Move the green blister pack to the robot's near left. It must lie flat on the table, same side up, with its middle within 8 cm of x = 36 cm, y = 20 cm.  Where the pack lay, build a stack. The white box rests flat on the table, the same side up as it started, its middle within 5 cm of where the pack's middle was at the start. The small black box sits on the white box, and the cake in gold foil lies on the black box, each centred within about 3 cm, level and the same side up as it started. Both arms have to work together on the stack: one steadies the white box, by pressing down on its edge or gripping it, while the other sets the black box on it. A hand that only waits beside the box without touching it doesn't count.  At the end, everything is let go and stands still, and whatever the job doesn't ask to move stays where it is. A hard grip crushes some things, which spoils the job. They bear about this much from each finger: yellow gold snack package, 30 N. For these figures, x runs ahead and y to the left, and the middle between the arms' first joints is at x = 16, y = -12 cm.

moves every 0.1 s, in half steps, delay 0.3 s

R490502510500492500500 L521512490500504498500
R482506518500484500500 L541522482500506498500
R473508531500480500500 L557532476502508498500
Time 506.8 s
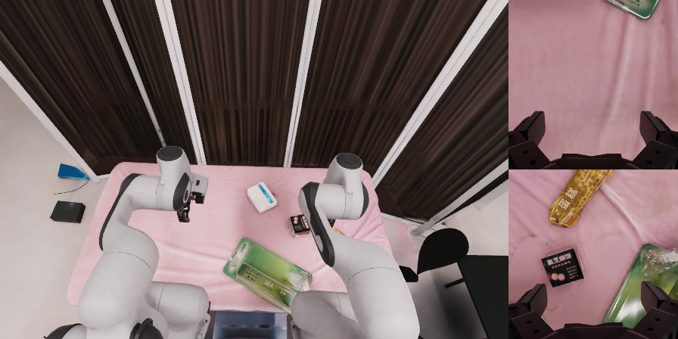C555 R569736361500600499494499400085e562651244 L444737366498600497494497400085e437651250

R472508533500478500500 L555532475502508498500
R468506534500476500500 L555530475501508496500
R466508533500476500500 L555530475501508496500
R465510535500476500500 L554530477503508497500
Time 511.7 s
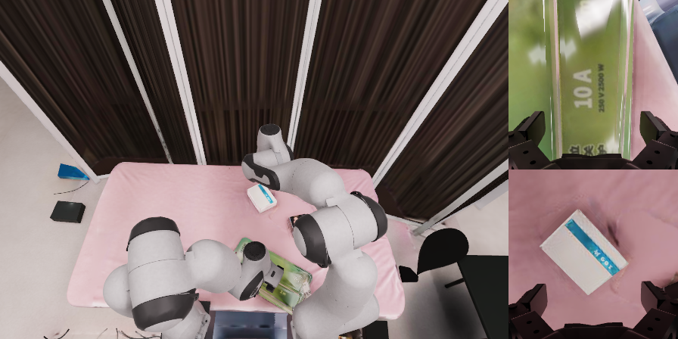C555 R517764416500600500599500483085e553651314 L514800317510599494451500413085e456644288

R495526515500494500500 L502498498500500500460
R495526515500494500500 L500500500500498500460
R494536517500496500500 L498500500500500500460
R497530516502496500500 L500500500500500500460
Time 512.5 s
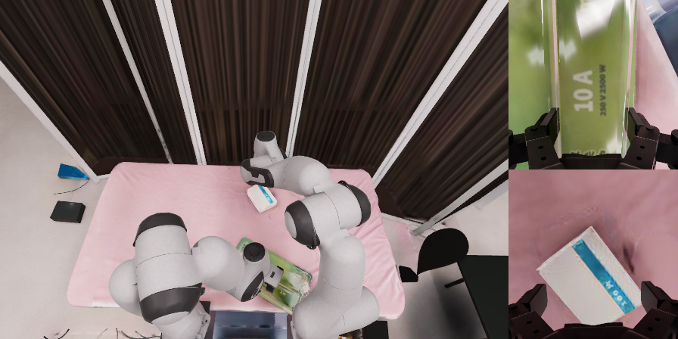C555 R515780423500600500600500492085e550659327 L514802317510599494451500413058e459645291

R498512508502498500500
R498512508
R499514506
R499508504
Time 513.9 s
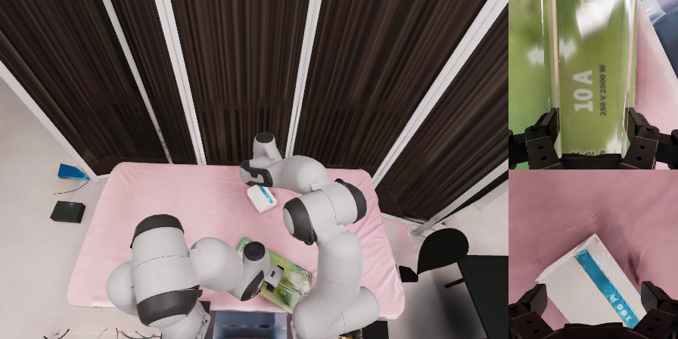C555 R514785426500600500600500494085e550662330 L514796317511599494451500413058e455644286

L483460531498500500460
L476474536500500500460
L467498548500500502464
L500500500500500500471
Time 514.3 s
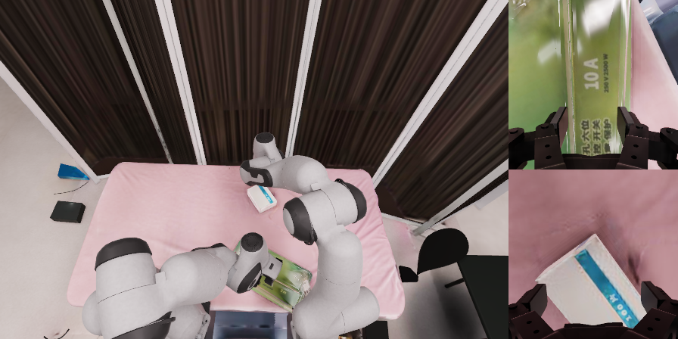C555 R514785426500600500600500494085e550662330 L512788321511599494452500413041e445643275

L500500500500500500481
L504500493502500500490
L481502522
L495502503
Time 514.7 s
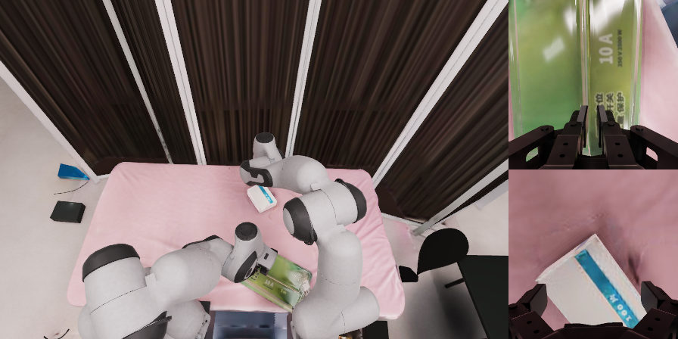C555 R514785426500600500600500494085e550662330 L509786326511599494452500412006e442644273

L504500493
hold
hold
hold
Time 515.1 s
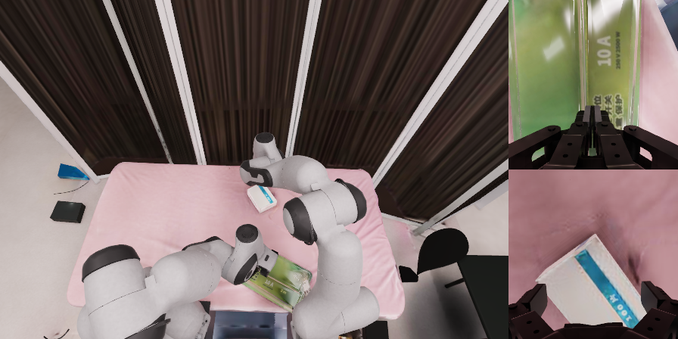C555 R514785426500600500600500494085e550662330 L508786327511599495452501412001e442644273

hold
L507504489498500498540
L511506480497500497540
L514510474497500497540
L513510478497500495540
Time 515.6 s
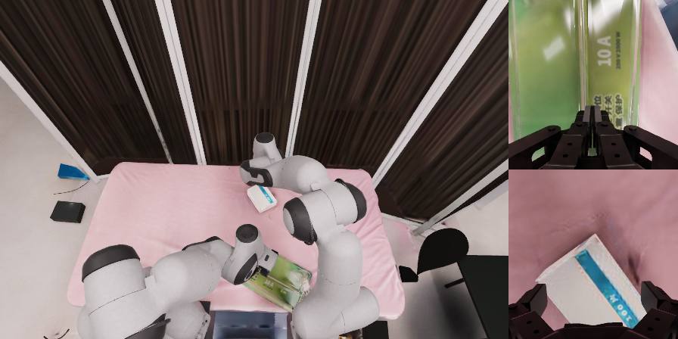C555 R514785426500600500600500494085e550662330 L508786327511599495452501412003e442644273

L513510480497498495540
L513508478499498496540
L511508480498500498540
L513508480498500498535
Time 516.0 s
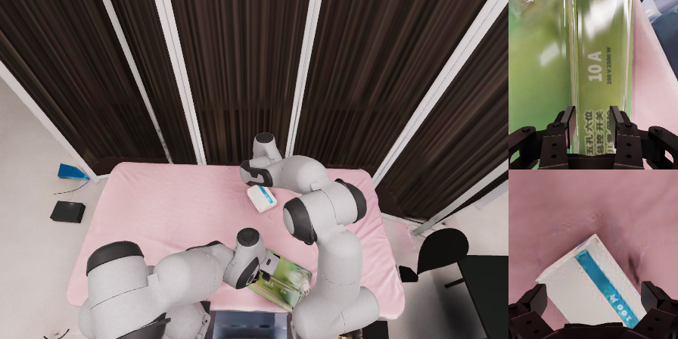C555 R514785426500600500600500494085e550662330 L511788322513599493452500412036e443643274

L507524489498500498525
L505536497500500498517
L500532500500500500507
L503524503
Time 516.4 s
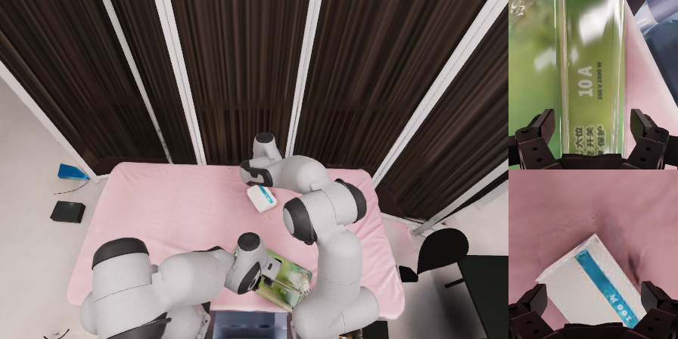C555 R514785426500600500600500494085e550662330 L513790318515599491452499412073e444643277

L504518501
L500524500
L500520500
L504512501
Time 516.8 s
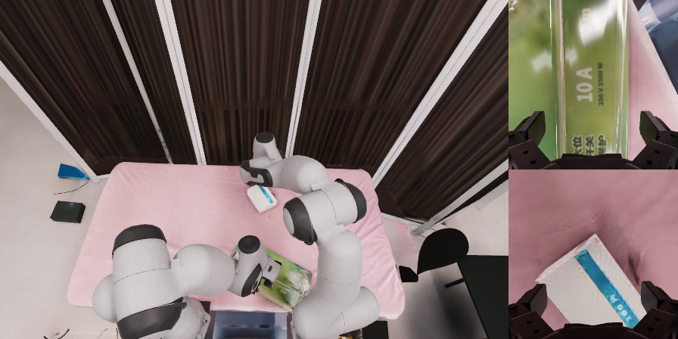C555 R514785426500600500600500494085e550662330 L513795318515599491452499412085e451643284

L502514500
L502516500
L502516500
L502510500
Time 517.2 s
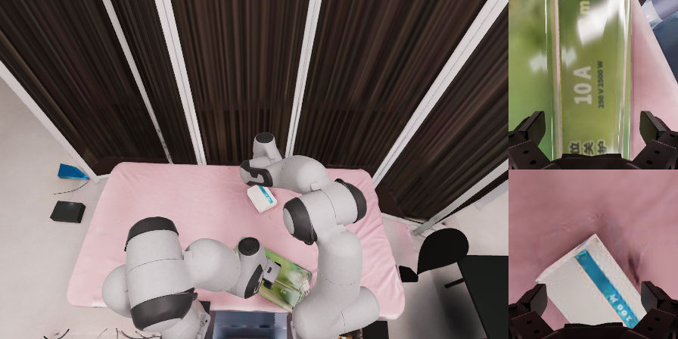C555 R514785426500600500600500494085e550662330 L513799318515598491452499412085e456644288

L500504500500500500460
L500500500500498500460
L500500500500498500460
L500500500500500500460
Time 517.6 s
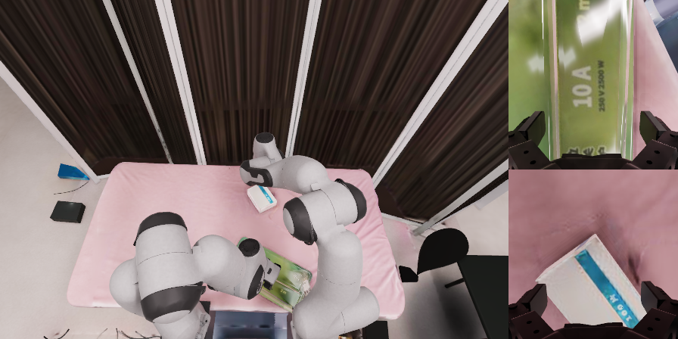C555 R514785426500600500600500494085e550662330 L513802318515598491452499412083e459645291

L500500500500500500460
L500500500500500500460
L500500500500500500460
L500500500500500500460
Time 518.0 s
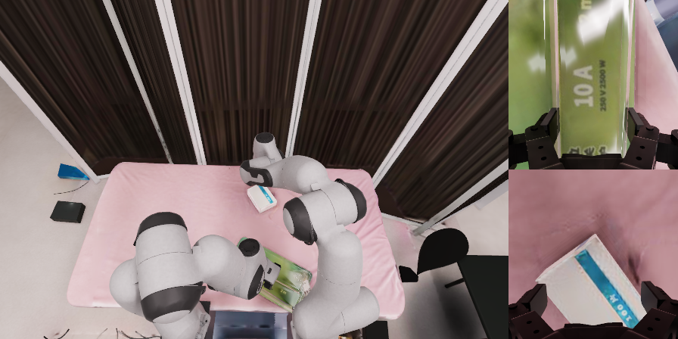C555 R514785426500600500600500494085e550662330 L513802318515598491453499412058e459645291

L500470502
L500440502
L495444503
L482456515
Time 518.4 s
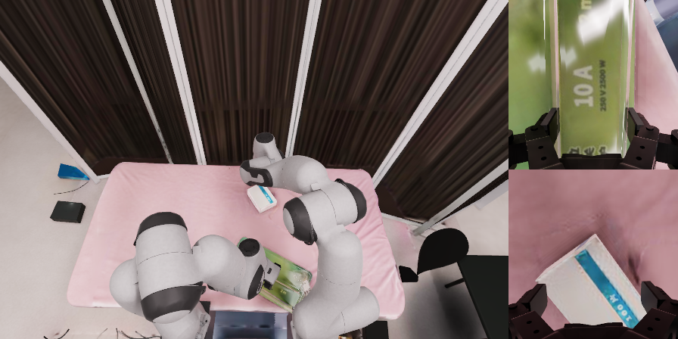C555 R514785426500600500600500494085e550662330 L513801318515598491452499412058e458645290

L479462532
L484458533
L477472538
L467496546500498500490
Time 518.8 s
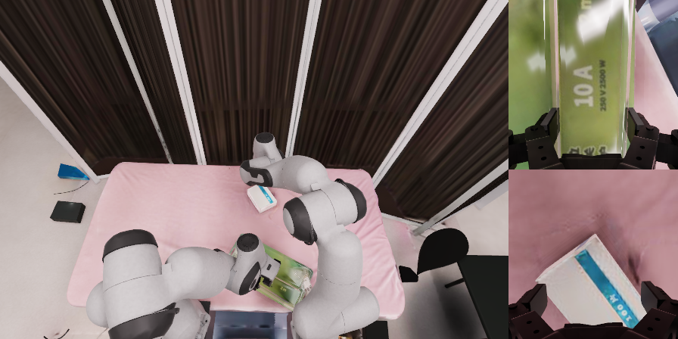C555 R514785426500600500600500494085e550662330 L512791320515598491453499412058e446643279

L461496563
L464494562
L469496559
L466498560
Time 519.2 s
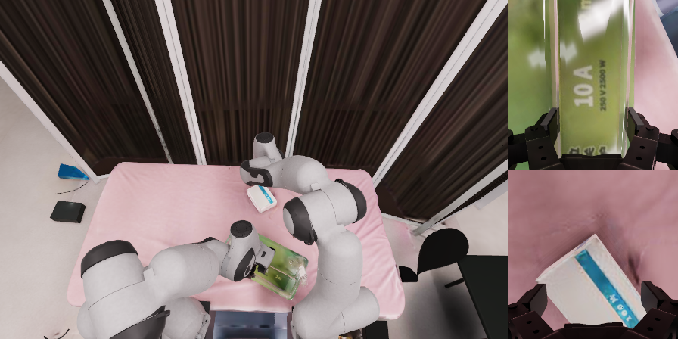C555 R514785426500600500600500494085e550662330 L506786329516598491454500411058e441643276

L459498556500500502490
L456496552
L453498547
R497510514 L447500544500498500490
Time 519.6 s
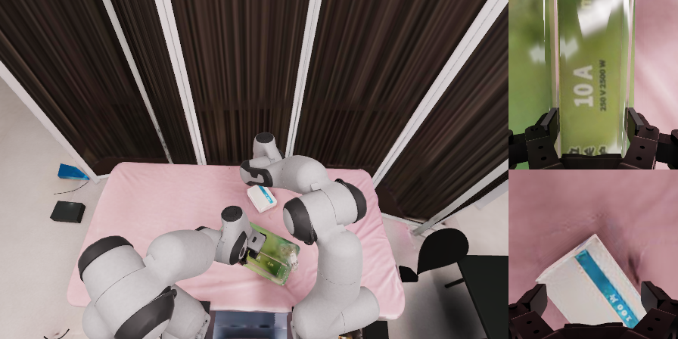C555 R514785426500600500600500494085e550662330 L499786342516598491454500411058e442643279

R492522527 L444500539
R490528535 L443498536
R493540533 L441498534
R493548531 L440498532
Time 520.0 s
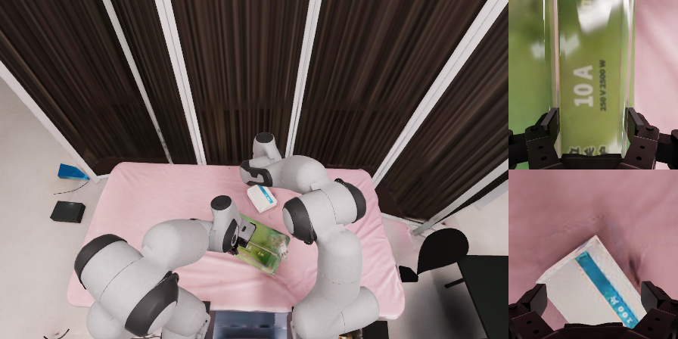C555 R514786427500600500600500494085e549663331 L489786351515598492455500411058e442643282

R493556531 L438500529
R495556511 L437500525500498500490
R498550491 L436498523
R498546479 L434498520
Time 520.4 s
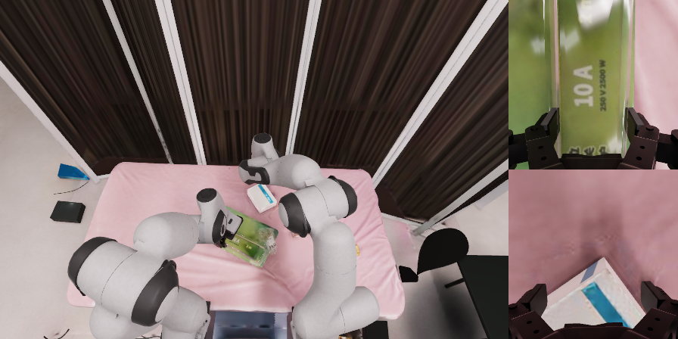C555 R512795433500600500600500494085e548670338 L476785358515598492455500410058e441643283

R499526469500498500500 L434498512
R501506459 L435498506498500500490
R500492443500496500500 L431498497e500500490
R499494432500494500500 L430496495500500498490e499500485
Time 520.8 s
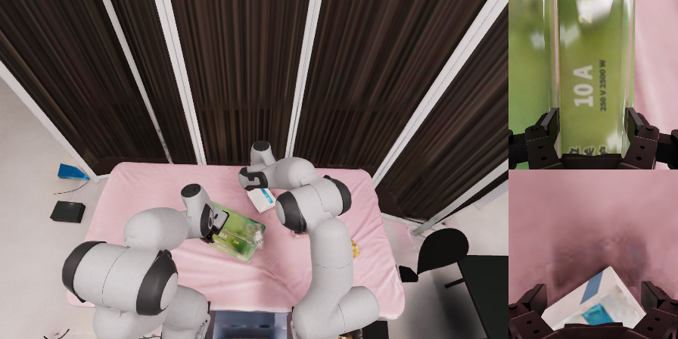C555 R511806432500600499600500495085e546674341 L462786362516598492457500410058e439643284

R500500428500494500500 L432496491
R501500431502494500500 L435498490498500498490
R501498431 L434500485
R502498429500498500500 L430500484
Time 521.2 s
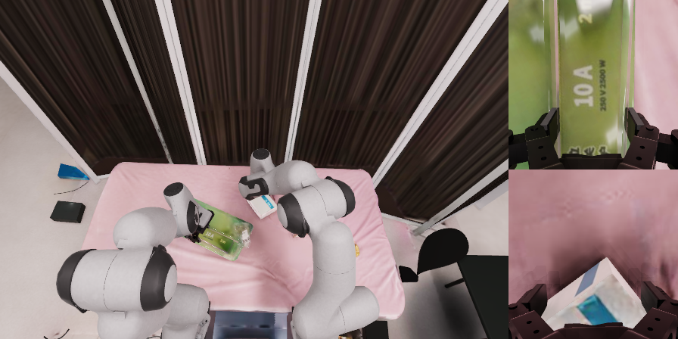C555 R511806420500600499600500498085e547669337 L448785362517598492457500410058e439643283

R502496429 L435500477500500500490
R503496433500498498500 L439500470
R503498431 L443502463500498498490
R503500431 L444502459
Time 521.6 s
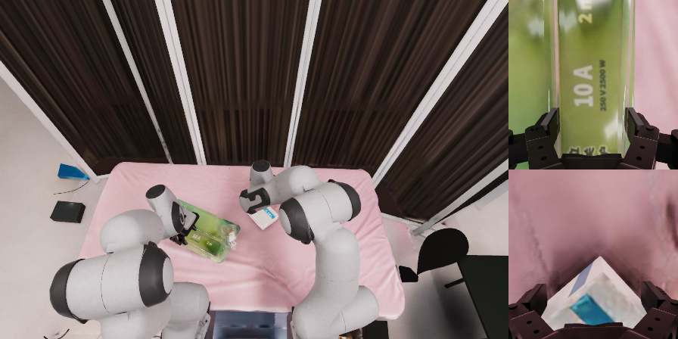C555 R511806406499600499600501501085e547663331 L434786359518598491458499409058e437643281

R505498431 L447504453
R505498431 L449502452498500500490
R503496431 L451506452
R501498431 L451510454500500498490
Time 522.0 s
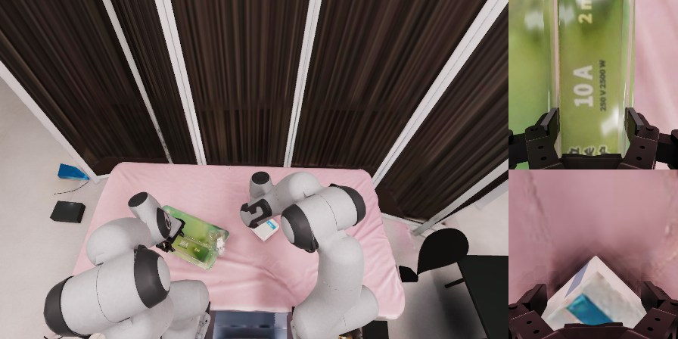C555 R511806392500600499600500502085e547658324 L423787351519598491459500409058e436643277

R503498433 L459530462
R503498431 L466546468
R503498431 L481556484
R503498431 L491550496
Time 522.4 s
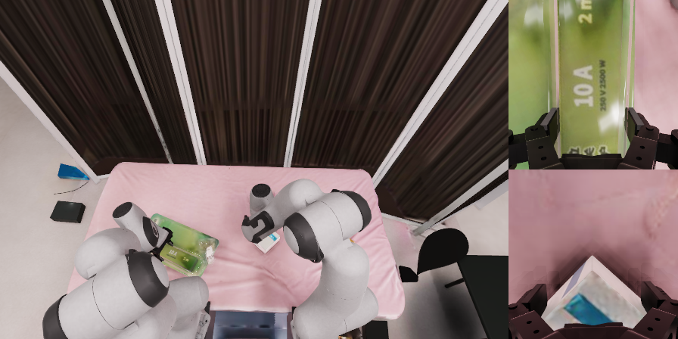C555 R511806376500600499600500502085e548653316 L412789341521597491460500408058e436643276

R503498433 L499534504
R503498431 L499522504
R503498431 L498508502500498498527
R503498431 L500502500500500498527
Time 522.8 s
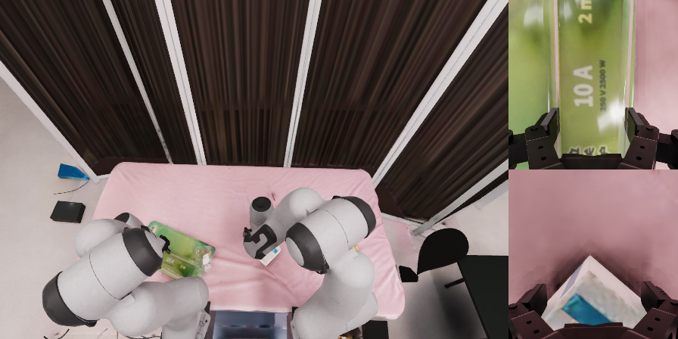C555 R511806363500600499600500502085e548651311 L409799338520598490460499409058e432643286

R501498439 L500500500500500500527
R500498443 L500500502500500500521
R500470482 L500468502500500500511
R501444515 L500438500
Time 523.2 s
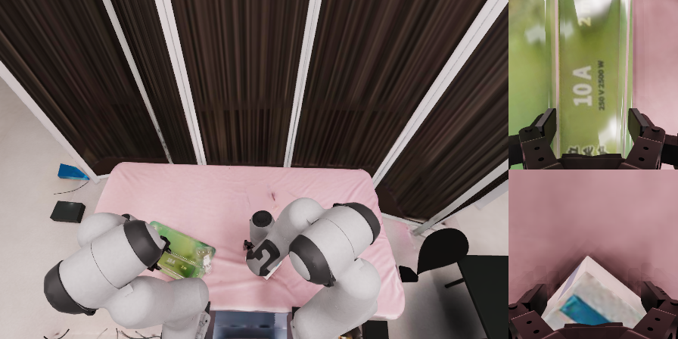C555 R512806349500600499600500502085e549648304 L409801338521597491460500408069e430643289

R509408525 L500414500
R513394505 L501420494
R512420492 L503460497
R508454493 L498490498
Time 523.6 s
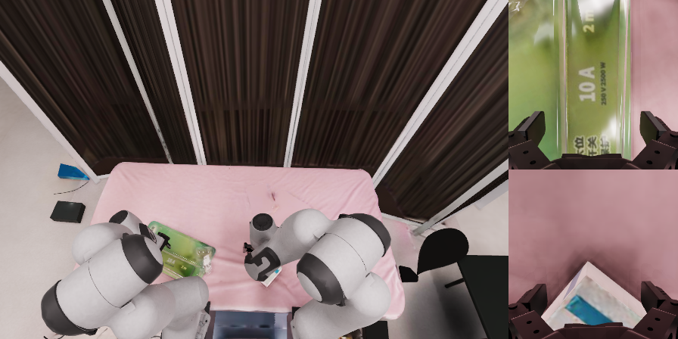C555 R512798347500600500600500501085e553645293 L409793339521597491460500408085e433643280

R507486497 L498506498
R504484501
R500478498
R500482498
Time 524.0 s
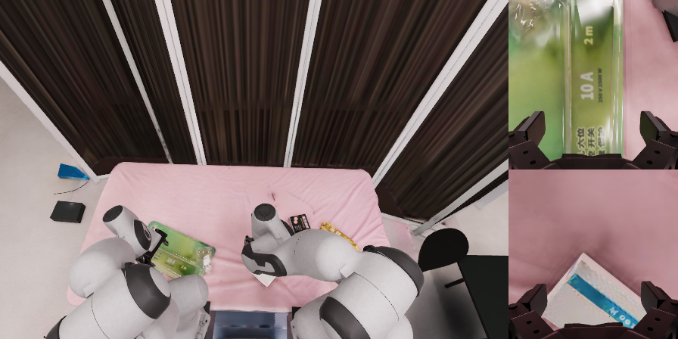C555 R514784347501600500600499501085e561643274 L409785338521597491460500408085e439645267

R503486497
R502486498
R500482498
R498490498
